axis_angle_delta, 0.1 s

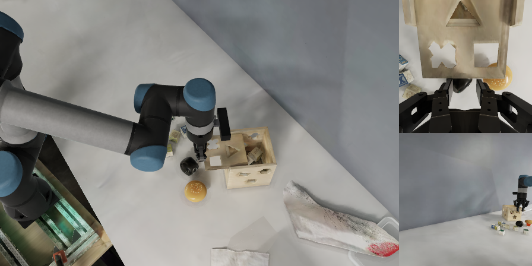R 445 -358 145, 0 1 -100, -66 -75 -1, 35. Camera 56 -717 1089, 39 36 -85, 68 -73 0

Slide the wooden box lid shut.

position: 1.9 -1.5 -0.1; rotation: 0.39 0.01 0.92 0.1; gripper: 3.5
